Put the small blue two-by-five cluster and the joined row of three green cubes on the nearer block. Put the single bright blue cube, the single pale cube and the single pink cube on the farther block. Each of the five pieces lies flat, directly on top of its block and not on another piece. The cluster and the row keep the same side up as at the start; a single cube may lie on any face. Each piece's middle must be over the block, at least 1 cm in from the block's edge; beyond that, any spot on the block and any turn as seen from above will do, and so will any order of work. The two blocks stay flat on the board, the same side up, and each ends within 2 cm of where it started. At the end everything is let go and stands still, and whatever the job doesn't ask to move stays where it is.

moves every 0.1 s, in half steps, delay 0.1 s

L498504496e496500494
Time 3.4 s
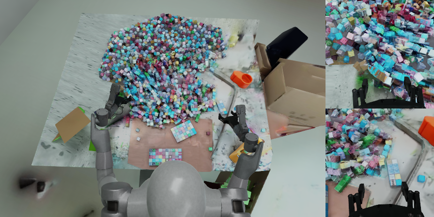C570 R593775345480560578597502524071e586766223 L439777376526559576595500467071e427762251

L493512482502500506500e485500475
L488526465505502514500e471498447
L491540444505504518500e458492426
L498546428505506518500e447482409
L513550411503508516500e441468399
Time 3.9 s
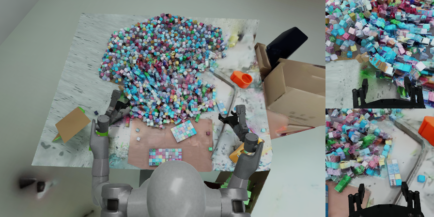C570 R593775345480560578597502524071e586766223 L437781369522557579594510467071e420760240

L531552396501510512500e437454397
L548552383498510508500e437440401
L560552373496510500500e439428411
L567550366490508495500e444420425
L565546366486504491500e451420444
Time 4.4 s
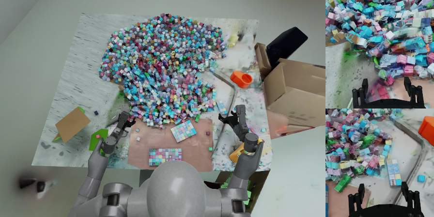C570 R593775345480560578597502524071e586766223 L447792342524557579591515461071e405747217

L562538375483504487500e458424460
L550532389481500489500e467434474
L536522414486498491500e475450485
L525512447490500495500e486470493
L509508476e494488498
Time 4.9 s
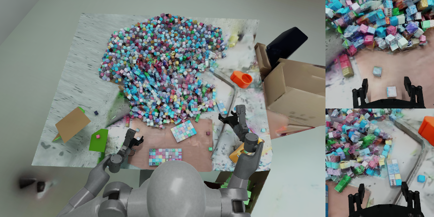C570 R593775345480560578597502524071e586766223 L459798318529563572592502461071e396731208

L504502494
hold
hold
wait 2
L504518500500500498474
L506536500502500498474
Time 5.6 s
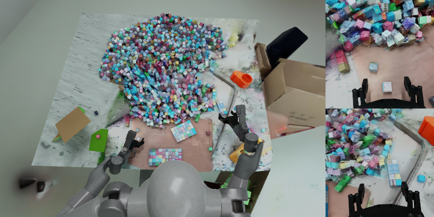C570 R593775345480560578597502524071e586766223 L460800315530565570592501460066e396730208

L504542500500498500483
L502538500
L500526502
L500520502
L502510502502500500460
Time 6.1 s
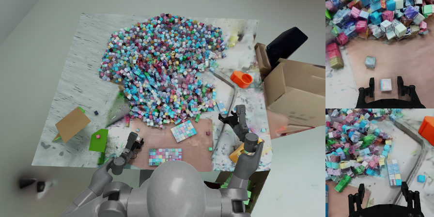C570 R593775345480560578597502524071e586766223 L460808314529565570592501461045e398734208

L500502500500500500460
L500500500500500500469
L500500502500500500483
L500500500500500500483
L500500500500500500483
L500480500
L500460500
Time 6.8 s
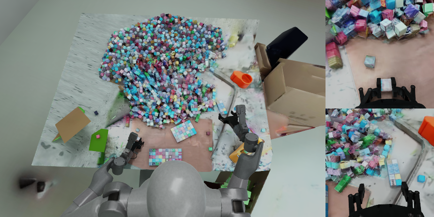C570 R593775345480560578597502524071e586766223 L461809315529564571592501461019e399735208

L500450500
L500450500
L500470500
L500492500
hold
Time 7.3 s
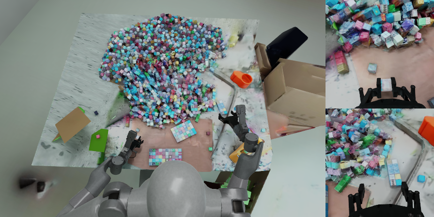C570 R593775345480560578597502524071e586766223 L461799315529564571592501461019e396731208

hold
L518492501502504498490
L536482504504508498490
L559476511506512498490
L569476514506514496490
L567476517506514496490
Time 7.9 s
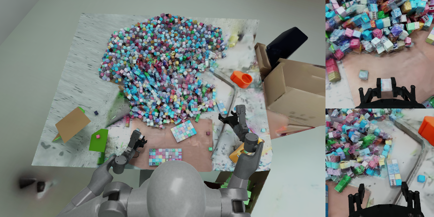C570 R593775345480560578597502524071e586766223 L469797315534563570589501455019e397734211

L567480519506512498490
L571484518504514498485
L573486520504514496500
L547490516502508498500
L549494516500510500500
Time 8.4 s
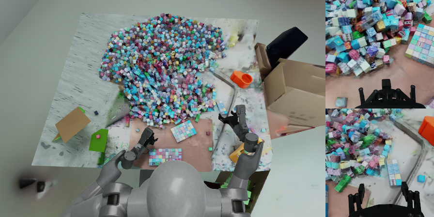C570 R593775345480560578597502524071e586766223 L485793319544560567584501445000e403744218

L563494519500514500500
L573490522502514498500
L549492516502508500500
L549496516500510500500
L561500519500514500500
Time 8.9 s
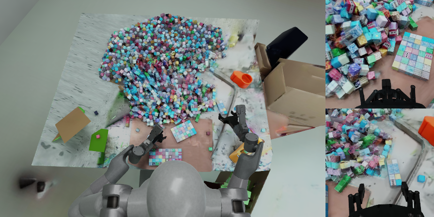C570 R593775345480560578597502524071e586766223 L499793322550560562578500437000e409753227

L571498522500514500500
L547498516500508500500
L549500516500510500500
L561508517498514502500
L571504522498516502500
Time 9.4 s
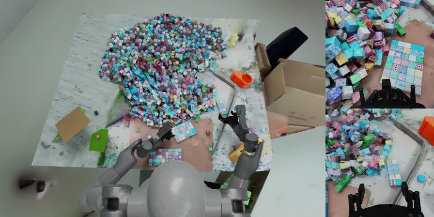C570 R593775345480560578597502524071e586766223 L514794326556562556570500429000e417759237

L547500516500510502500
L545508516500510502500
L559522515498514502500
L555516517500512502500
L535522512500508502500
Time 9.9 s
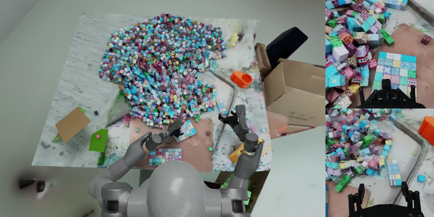C570 R593775345480560578597502524071e586766223 L528798330560564548562500421000e426761249

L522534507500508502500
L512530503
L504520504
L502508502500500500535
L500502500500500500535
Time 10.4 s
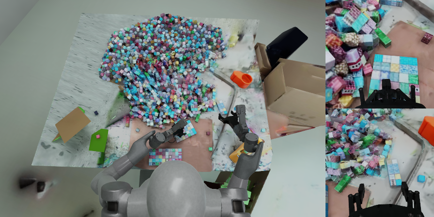C570 R593775345480560578597502524071e586766223 L532804331562564545558501419000e428762253

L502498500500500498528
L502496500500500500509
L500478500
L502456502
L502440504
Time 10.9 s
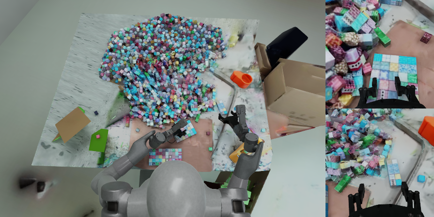C570 R593775345480560578597502524071e586766223 L532802330561565545558501419035e429762253

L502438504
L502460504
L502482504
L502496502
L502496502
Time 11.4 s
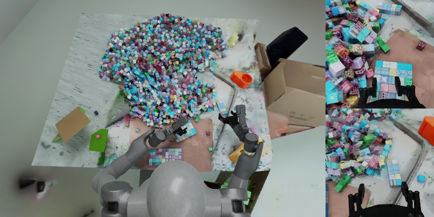C570 R593775345480560578597502524071e586766223 L532793331562565545558501419035e429761254

L500496502
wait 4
L496498500e492496498
L480500499506496498500e472490493
L458504496510490497500e443478485
L433512485510484497500e423464476
L415514478508480496500e410450471
L396518469504474496500e406436467
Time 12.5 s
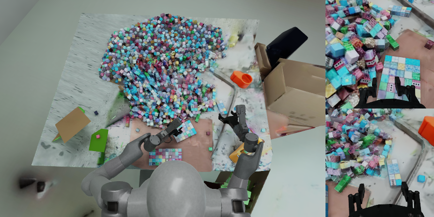C570 R593775345480560578597502524071e586766223 L522793331559559556566504425035e417755251

L378522464498466498500e408424465
L366526457492460500500e416418464
L362526455488458503500e430418468
L371526455486462505500e444424471
L396520461488468505500e461440478
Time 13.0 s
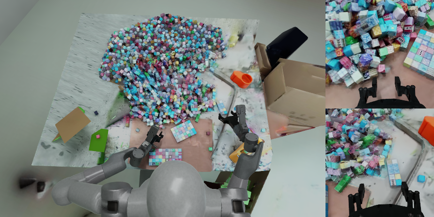C570 R593775345480560578597502524071e586766223 L492797324540559570586501450035e397738244

L436512471492480504500e479462487
L477506485496494502500e492486494
L498502494
hold
hold
